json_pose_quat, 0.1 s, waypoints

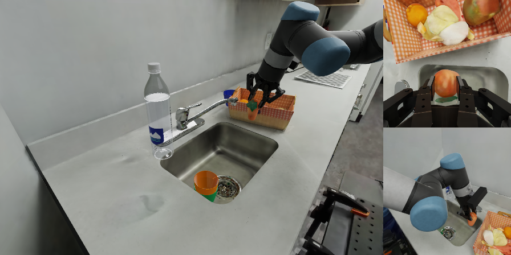R 515 -172 289, 32 -16 -93, -94 -1 -33, 31. Camera 250 449 552, 59 -63 -50, -73 -68 -1
{"arm": {"position": [0.515, -0.172, 0.289], "rotation": [0.060, -0.690, 0.700, -0.175], "gripper": 0.031}}

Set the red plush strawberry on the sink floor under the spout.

{"arm": {"position": [0.475, -0.140, 0.218], "rotation": [0.044, -0.609, 0.769, -0.187], "gripper": 0.000}}
